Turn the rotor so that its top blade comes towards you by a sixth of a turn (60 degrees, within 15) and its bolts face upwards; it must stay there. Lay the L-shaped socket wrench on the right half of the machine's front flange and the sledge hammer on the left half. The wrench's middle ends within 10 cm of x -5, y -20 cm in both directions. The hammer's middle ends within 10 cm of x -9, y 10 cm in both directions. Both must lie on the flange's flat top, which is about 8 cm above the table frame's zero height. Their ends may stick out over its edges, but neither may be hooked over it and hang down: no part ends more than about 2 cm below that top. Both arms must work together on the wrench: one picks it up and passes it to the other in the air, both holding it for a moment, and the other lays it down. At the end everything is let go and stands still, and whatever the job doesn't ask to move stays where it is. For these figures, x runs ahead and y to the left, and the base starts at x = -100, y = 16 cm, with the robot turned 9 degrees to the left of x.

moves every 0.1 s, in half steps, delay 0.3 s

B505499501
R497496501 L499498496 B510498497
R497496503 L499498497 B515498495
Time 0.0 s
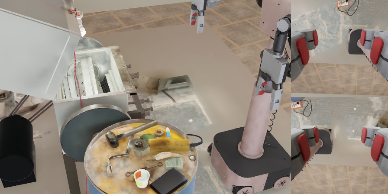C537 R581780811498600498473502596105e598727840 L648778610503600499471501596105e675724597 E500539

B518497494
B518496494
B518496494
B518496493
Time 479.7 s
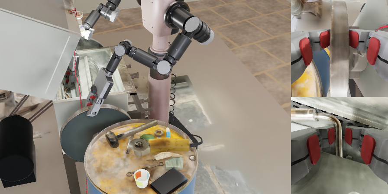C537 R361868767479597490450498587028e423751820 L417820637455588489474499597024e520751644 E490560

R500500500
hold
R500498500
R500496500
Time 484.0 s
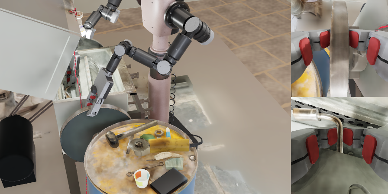C537 R363867767478597490452498588011e423755823 L417820637455588489474499597024e520751644 E490560

hold
L502500501500500500490
R499500497 L504500501500500500490
R501500498499500502500 L504502499499500502495
R501498498e503518510 L504502499
L504502499
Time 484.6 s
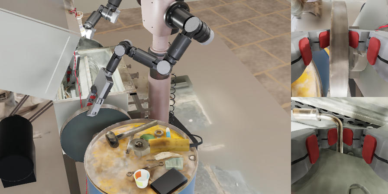C537 R362867767478597490453498588011e423755823 L417820637455589489475499597023e520751644 E490560

R501500498499500502500 L504500499
R501498498 L504500499501498503500
R501500498499500502500
R498500499 L504500499
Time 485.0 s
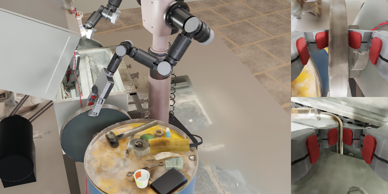C537 R362866767477597490453498588011e423756824 L418821638455588489476500597017e521753643 E490560

R501498498499500502500 L504500499499498502500
hold
hold
hold
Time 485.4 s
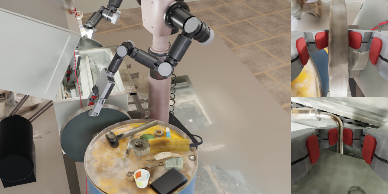C537 R362866767476597489453498588011e424758825 L419821638454588489476499597017e522754643 E490560

hold
R501500498
R503498499
R505496497
R505496497
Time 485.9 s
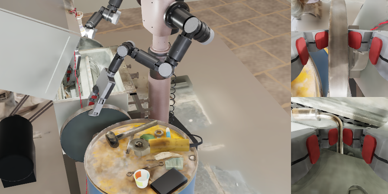C537 R362865767476596489453498588011e424759826 L419821638453588488476500597016e522754643 E490560

hold
hold
hold
hold
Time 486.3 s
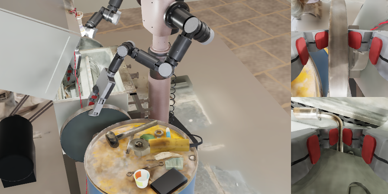C537 R363865767476596489453498588011e424760826 L419821638453588488476500597016e522754643 E490560

L503500499
R501498498499500502500 L504500499
L506500500501498503500
R501500498499500504500 L504500499
R501498496 L505500497
L507500498499498502500
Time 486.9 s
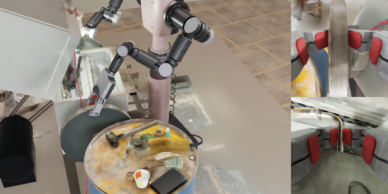C537 R363864767475596489453498588011e425761827 L419821638453587488476500597016e523755643 E490560

R501498496499500502500 L506500500
R501498498501500504500 L504502499
R501498498 L505500497
R501498496499498502500 L507500498501498503500
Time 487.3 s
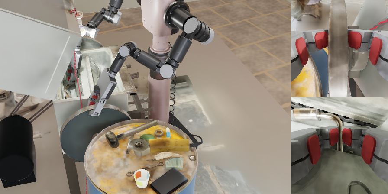C537 R363864767474596489454498589011e425763828 L420821638452587488476500597016e524756642 E490560

L504500499
L503502499
R501500496
L503500497
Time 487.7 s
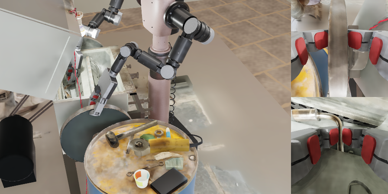C537 R363863767472595489454497589011e426764829 L420821638451586488476500597015e525757642 E490560

L503500497
L503500497
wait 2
R501498496499500502500 L504500499
R501496496499500504500 L504500499
R501496496 L504502499499498502500
R501498498499500504500 L506502500
R501496498 L506502500
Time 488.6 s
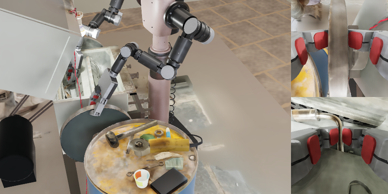C537 R363863767471595488454497589011e427765830 L421821638451586488476499597014e526757642 E490560

R503498499499498504500 L507502498501498503500
R501496496 L507502498
R503498497499500504500 L507502498
R501496496 L506500500499498502500
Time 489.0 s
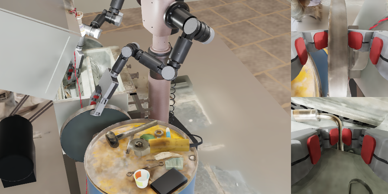C537 R364863767469594488454496589011e428767832 L421821639450585488476500597014e527758642 E490560

R501496496499500504500 L507502498
R501498496 L505502497
L504500499
L504502499
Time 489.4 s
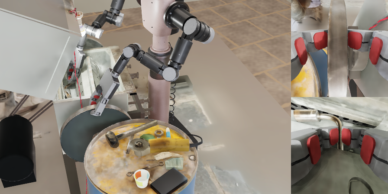C537 R364862767467593487454496589011e429769833 L421821639448585487476500597014e528760642 E490560

R499498496 L503502497
R499498496 L505500497
L505502497
L503502497
R499500496 L505500497
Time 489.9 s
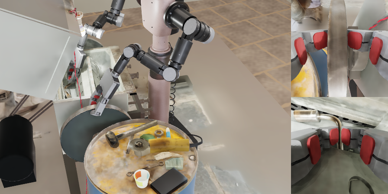C537 R364862768466593487454496589011e429770834 L421821639448584487476500597014e528760642 E490560

R499500496 L504500499502498501505
L503502497502498501505
R499502496 L505502497
R499502496 L505500497500498500505
R501500496 L503500497500498500505
R501500496 L505502497502498501505
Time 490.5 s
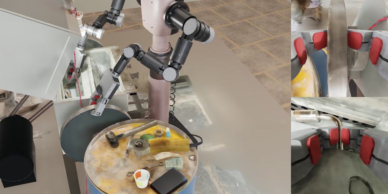C537 R364862768466593487454496589011e429770834 L421821639448584488476500597013e528760642 E490560

R499502496 L505502497502498501505
R499500496 L503500497500498500505
R501500496 L505500497500498500505
R500500494 L505500497500498500505
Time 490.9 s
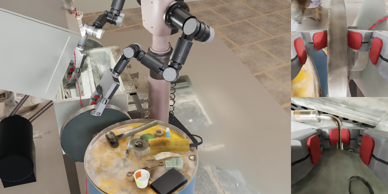C537 R364862768466593487454496589011e429770834 L421821639448584488476500597013e528760641 E490560

R500500494 L503502497500498500505
R501500496 L503502497502498501505
L505500497502498501505
R499502496 L505500497500498500505
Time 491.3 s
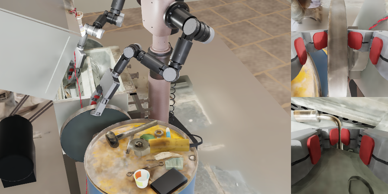C537 R364862768466593487454496589011e429770834 L421821639448584487476500597013e528760641 E490560

R499502496 L505502497500498500505
R501500496 L505502497500498500505
R502500494 L503500497500498500505
R500500494 L505500497502498501505
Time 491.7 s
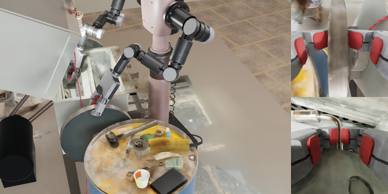C537 R364862768466593487454496589011e429770834 L421821639448584487476500597013e528760641 E490560

R499500496 L505500497502498501505
R499500496 L505502497500498500505
R501502496 L505502497500498500505
R502502494 L503500497502498501505
R500500494 L505502497503498499505
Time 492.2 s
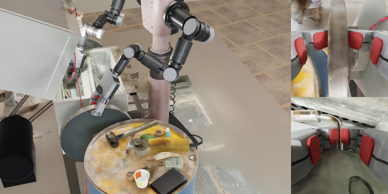C537 R364862768466593487454496589011e429770834 L421821639448584487476500597013e529760641 E490560

R499500496 L505502497501498498505
R499500496 L503500497500498500505
R499500496 L505500497500498500505
R499500496 L506500496500498500505
